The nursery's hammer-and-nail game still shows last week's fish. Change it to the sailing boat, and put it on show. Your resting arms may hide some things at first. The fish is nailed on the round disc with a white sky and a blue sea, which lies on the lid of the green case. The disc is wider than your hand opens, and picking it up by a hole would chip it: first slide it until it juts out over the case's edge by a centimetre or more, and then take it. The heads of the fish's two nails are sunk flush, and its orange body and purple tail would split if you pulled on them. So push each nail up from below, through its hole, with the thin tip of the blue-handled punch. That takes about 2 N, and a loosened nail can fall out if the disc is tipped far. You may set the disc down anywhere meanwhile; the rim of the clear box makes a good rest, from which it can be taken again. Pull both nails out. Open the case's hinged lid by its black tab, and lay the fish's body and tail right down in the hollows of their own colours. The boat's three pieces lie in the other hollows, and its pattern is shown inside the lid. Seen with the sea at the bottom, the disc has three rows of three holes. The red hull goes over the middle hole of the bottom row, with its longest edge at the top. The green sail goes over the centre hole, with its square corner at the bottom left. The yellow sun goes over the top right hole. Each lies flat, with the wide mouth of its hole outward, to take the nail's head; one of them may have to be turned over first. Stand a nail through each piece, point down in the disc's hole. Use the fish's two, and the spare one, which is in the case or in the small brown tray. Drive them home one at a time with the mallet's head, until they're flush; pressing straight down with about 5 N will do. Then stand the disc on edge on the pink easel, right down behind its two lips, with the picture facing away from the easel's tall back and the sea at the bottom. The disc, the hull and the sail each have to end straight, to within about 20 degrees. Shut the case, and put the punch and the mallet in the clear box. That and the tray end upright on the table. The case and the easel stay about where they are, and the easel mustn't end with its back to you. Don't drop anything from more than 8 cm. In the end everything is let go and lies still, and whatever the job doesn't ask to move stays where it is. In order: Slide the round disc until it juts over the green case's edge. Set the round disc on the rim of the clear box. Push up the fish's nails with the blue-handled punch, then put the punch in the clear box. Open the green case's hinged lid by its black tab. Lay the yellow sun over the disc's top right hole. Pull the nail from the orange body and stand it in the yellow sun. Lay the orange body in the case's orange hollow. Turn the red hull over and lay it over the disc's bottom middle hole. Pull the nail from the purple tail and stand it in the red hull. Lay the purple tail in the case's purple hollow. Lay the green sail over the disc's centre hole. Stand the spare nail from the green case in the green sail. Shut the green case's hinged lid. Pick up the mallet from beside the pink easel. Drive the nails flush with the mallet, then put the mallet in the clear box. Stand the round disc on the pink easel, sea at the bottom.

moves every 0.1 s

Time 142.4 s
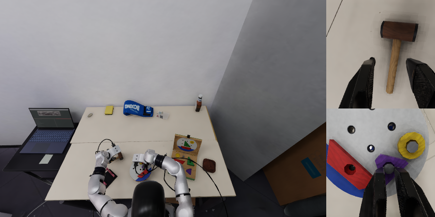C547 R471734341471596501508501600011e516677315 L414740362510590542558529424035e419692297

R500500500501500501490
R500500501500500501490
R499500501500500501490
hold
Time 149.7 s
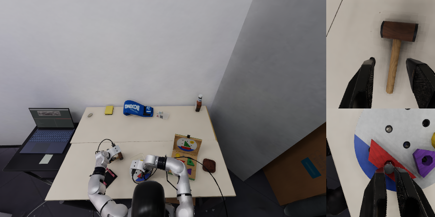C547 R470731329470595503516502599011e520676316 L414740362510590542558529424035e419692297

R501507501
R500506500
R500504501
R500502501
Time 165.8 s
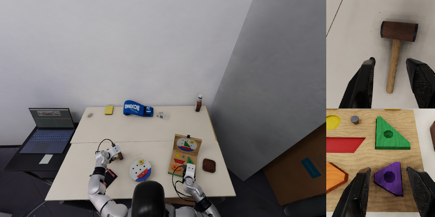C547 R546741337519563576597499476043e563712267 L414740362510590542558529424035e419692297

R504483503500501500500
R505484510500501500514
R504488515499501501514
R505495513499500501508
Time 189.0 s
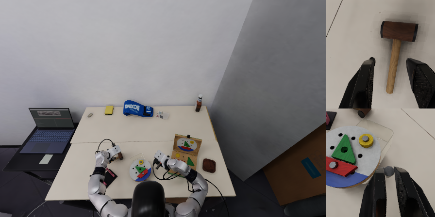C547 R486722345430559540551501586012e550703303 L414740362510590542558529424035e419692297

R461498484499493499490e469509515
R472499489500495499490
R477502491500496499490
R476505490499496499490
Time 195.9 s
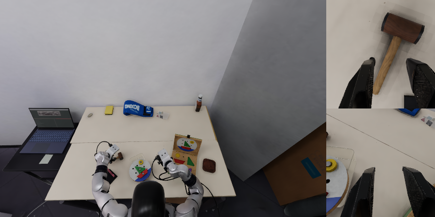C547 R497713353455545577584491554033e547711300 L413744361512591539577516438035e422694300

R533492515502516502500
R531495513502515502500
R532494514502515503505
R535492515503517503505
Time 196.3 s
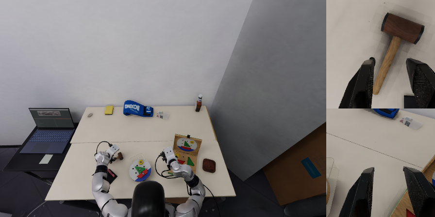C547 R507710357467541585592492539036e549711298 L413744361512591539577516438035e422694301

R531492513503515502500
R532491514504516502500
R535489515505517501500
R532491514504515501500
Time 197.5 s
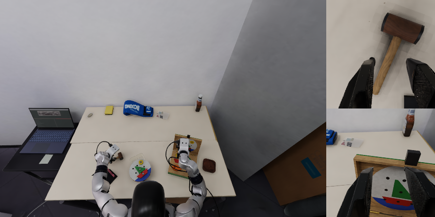C547 R536700371511527596599497489037e551709299 L413744361512591539577516438035e422694301

R519496509502509500500
R515497507502507500500
R513499506501506500500
R511499505501505500500
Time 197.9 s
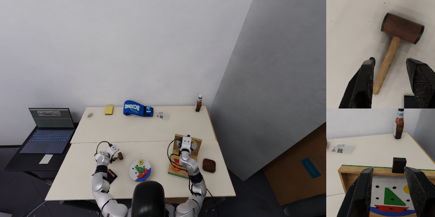C547 R541699373519525595598498481037e551708299 L413744361512591539577516438035e422694301

R510499504501504500500
R509499504501504499500
R510499504501504499500
R509499503501504499500
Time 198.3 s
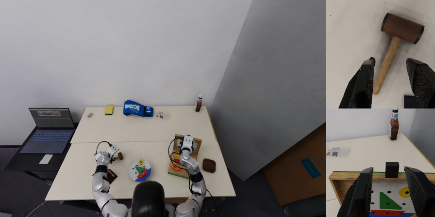C547 R543699375522525594597499477037e551708300 L413744361512591539577516438035e422694301

R505500502
R503500501
hold
hold
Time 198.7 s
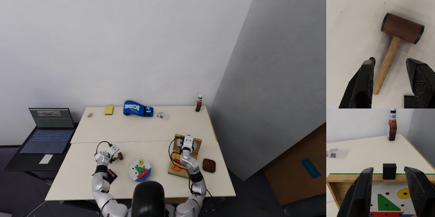C547 R544699375524524594597499476037e551708300 L413744361512591539577516438035e423694301

hold
R501503502 L500503500
R502505502499500499500 L501507500
R502506505 L501510501
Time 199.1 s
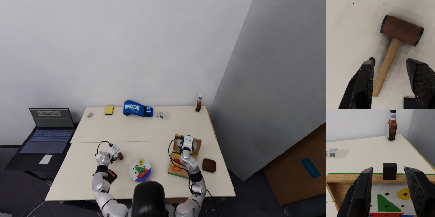C547 R544699375524524594597498476037e551708300 L414744361512591539577516438035e423694301

R503507508 L501512502
R504506510 L499514501
R503504510 L498512501
R503503509 L496510500
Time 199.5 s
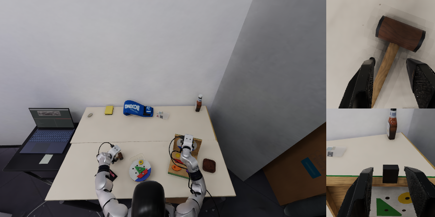C547 R545702378524525594597498476037e550708300 L415749362514591539577515438035e426696303

R502501506 L496506500
R502500504500500500495 L496506500
R502500504501500501495 L497507500
R502500503 L497507499
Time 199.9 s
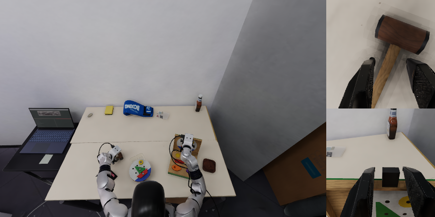C547 R546702380524525594597498476033e550707301 L415751363514591539577515438035e427696304

R502499502 L495505498
L494505498
R500499500500500499468 L496504498500501501464
R500499500500500499468 L496503498500501501464
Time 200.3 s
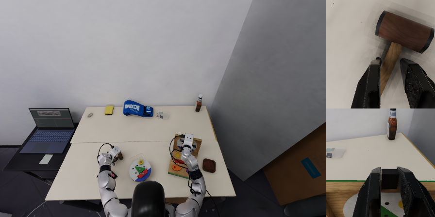C547 R546702380524525594597499476019e550707301 L414752363513591540577515438018e429697304

R500499500500500499482 L497501498500501501479
R500499500500500500483 L497502497499500501487
R500499500500500500483 L498502497499500501487
R500499500500500500483 L497502497499499501487
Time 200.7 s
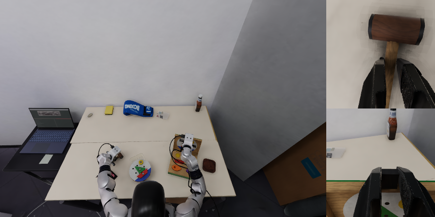C547 R546702380524525594597499476018e550707301 L414752362513591540577516438014e428697304

L498502498
L498502498
L498502498
L498502498
L498502498
L499502499
L499501499
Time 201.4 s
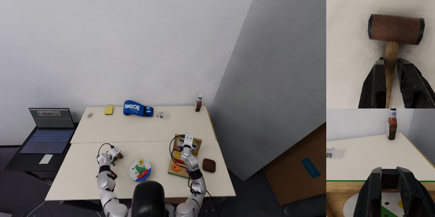C547 R546702380524525594597499476018e550707301 L414752362513591540577516438014e428697304

L499501499
hold
hold
R499499496502500500490 L500495500
R498498492503500499490 L500489502501501501490
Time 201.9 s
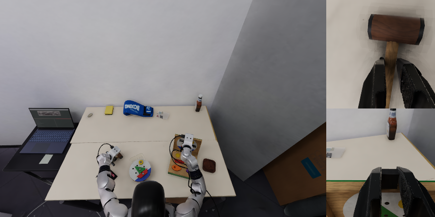C547 R546702380524524594597498475018e550708300 L413752362512591539578516439014e427696304

R493498481507499498490 L501478502
R489499473510499498490 L505468505502502499490
R487499465512499497490 L516467507502503497490
R486501461512499497490 L526470510502503496490
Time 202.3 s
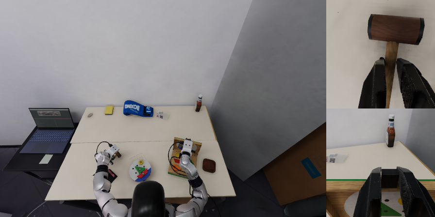C547 R544701370525511596597498475018e552714293 L413744362510592539577517439014e424694302

R487502466511499497490 L528474511503503496490
R487506465510499498490 L532476512503502496490
R487510464509499498490 L537477513504501496490
R486511463508498499490 L540477514505501496490
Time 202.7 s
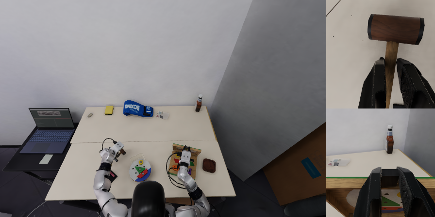C547 R540702358525498597597498475018e553719281 L423739364513591539577516438014e425692303

R488515465506499499490 L543478514505501496490
R489519466505499499490 L544479514505501496490
R489522467504500499490 L546479514505501496490
R492518477 L533482511505501496490
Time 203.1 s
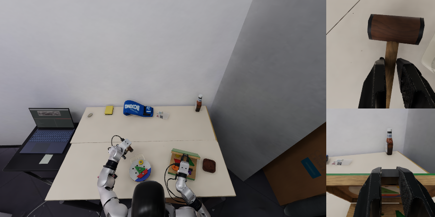C547 R537707347525491596597499475018e553722268 L436735368515590541577515439014e428692306

R492521477 L533482510505500496490
R491527474 L537481511505500496490
R490532470 L546480512505500496490
R490535472497499500490 L544481512505500496490
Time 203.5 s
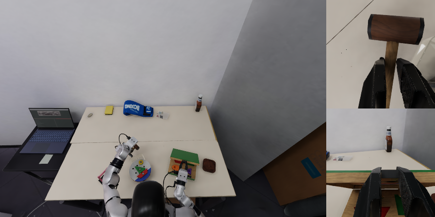C547 R535714339525490596597499475018e552722259 L448732370516588544579516440014e434692309

R491537474495499500490 L544482511506500496490
R491540475494499501490 L545482510506500496490
R492532481494499501490 L532484508505500497490
R493534484493499501490 L533486507505500496490
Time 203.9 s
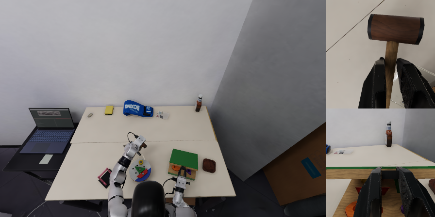C547 R534722333525490596597499475018e550722253 L460730372517587546580515442014e442693312

R493538485491499501490 L535490506505499496490
R492546483490499502490 L545491505506500496490
R492546485489499502490 L544491505507499496490
R493545487489499501490 L543492505508499496490
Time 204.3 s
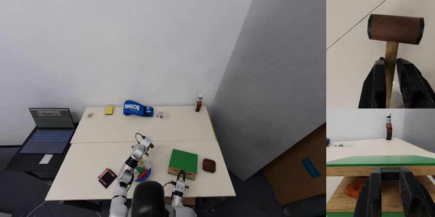C547 R533731330526494596597500474018e548722251 L475731372520585549580514442014e451696313

R494541489490499501490 L543493504509499496490
R494532491491498501490 L528494504507499497490
R495527492492498501490 L527499502507499497490
R495523492493499501490 L526502502507498497490
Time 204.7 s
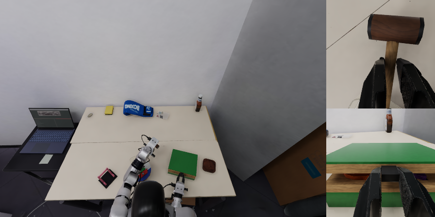C547 R532738329526498597597499474018e547723251 L484734371520582553582515445014e458699312

R495524492493499501490 L533505500507500496490
R496521493493499501490 L526499503508499497490
R496518493493499500490 L519500503507500498490
R496516493494499500490 L516500503506500498490
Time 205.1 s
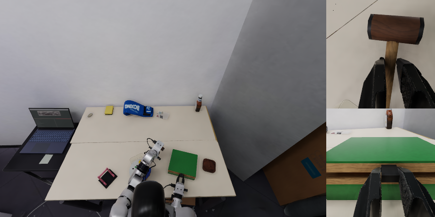C547 R532741329526499597597499474018e546724251 L492739370521580556583516447014e463704309

R496515493494499500490 L513499504506501498490
R496514493495499500490 L514497503506501498490
R496513493495499500490 L513496503506501498490
R496512493495499501490 L512496503505501498490
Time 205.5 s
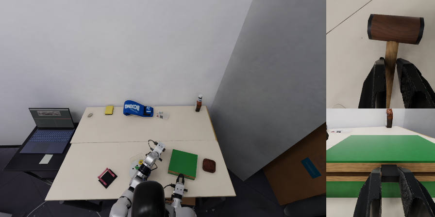C547 R532742329525500597597499475018e546724251 L494742369521579558584516448014e465706307

R497512493495499501490 L513495503505502498490
R497511493495499501490 L510494504505501498490
R496510494496499500490 L509493505505501498490
R497508495497499500490 L508492507506501498490
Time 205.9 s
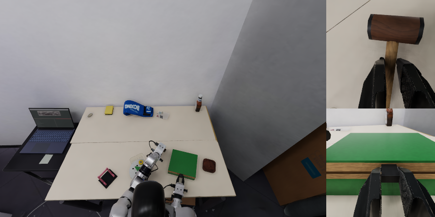C547 R532743329526501597597498475018e546724251 L495743369521578559584517448014e466707307

R498506495497499500519 L507492506505501498490
R498505495498499501519 L507491505504502498490
R499503496499500501516 L508490504504502498490
R502497499 L508490504504502498490
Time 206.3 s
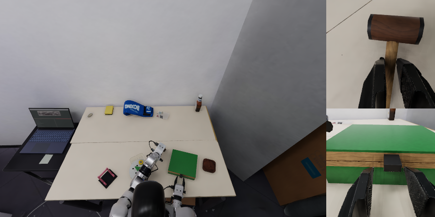C547 R531745327524506597597497476036e546724250 L495743370521577560584517449014e466707307

R501497500 L508490504504502498490
R500497500 L508490503504502498490
R500498501 L506491503503502499490
L505493502
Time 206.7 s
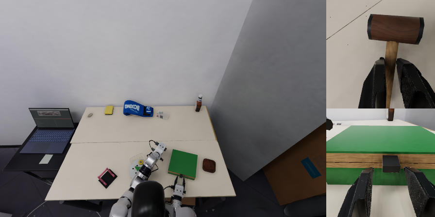C547 R531745327524505597597498476036e546724250 L496741371522575562584518448013e466707307

L503497501
hold
hold
hold
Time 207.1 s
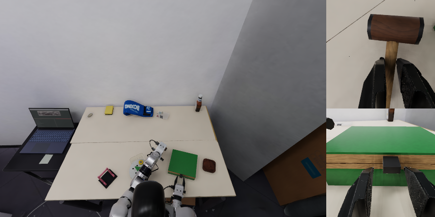C547 R531745327524505597597498476036e546724250 L497741371523575562584518448013e466706307

hold
R501496499 L501505499499498499490
R502492497 L502509497499496497490
R502483497499500499500 L502514498499492496490
R501477498497499499500 L501517500500490495490
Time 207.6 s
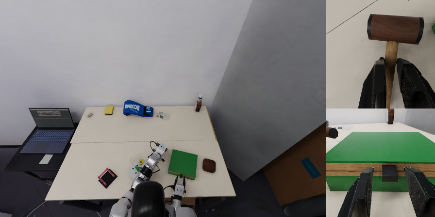C547 R531740327524504597597498476036e547722249 L498744370522575563586515452013e467708305

R499473502494497501500 L499516502501491497490
R499476504491497503500 L498515502501494498490
R499481505490497503500 L497512502501496499490
R500485504489497502500 L498512499
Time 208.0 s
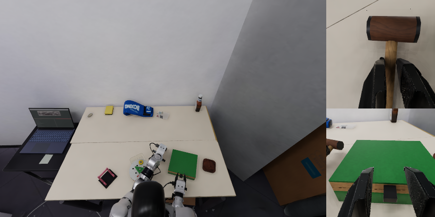C547 R531732328520513597598498480036e552720249 L498747372519572566590515458013e469709304

R501489504489497502500 L499512498
R500490504490497502500 L500511497
R500493503491497502500 L500511496
R500494502492497501500 L500510495
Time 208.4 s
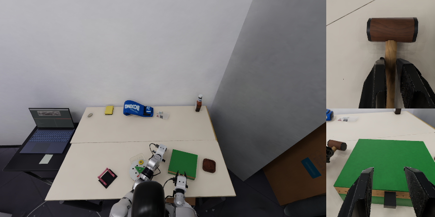C547 R531728329517523596599499483036e554719252 L498749372519572567590515459013e469709304

R501496501495498500500 L500508496
R500498501494498501500 L500510496
R500499501493498501500 L500513496
R500499501494498501500 L500512496
